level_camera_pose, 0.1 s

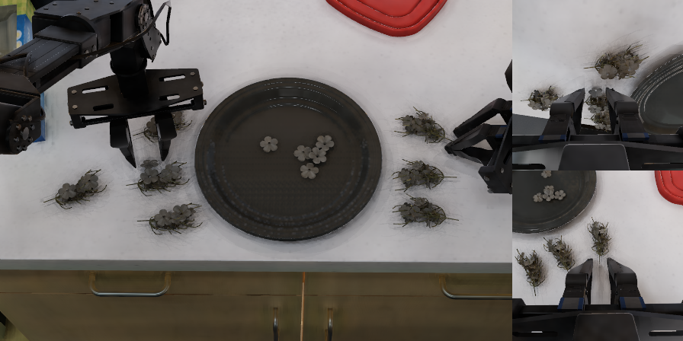R 211 834 495, -64 67 37, 51 1 86, 21. L -163 830 482, -1 98 -19, 98 5 19, 31. Camera 852, -3 88 48, 100 4 0
R553709374436567537551501586021 L459707370499598481598505519031

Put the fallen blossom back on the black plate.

R552708374436567537550501586020 L459709370499598480598505519031
